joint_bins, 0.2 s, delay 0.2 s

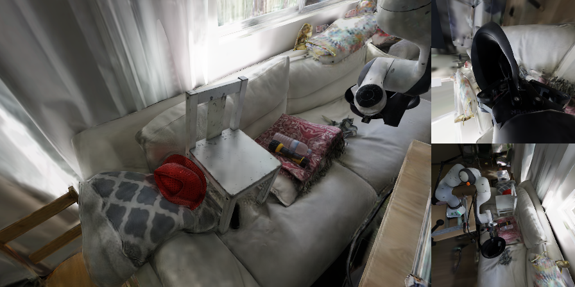R joints -8 52 -34 -123 -119 153 88, 311 -463 270, -5 -81 -59, -8 59 -81, 11. Camera 273 534 843, 53 -50 -69, -73 -68 -7

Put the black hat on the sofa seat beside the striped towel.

117 140 127 143 142 132 118 0
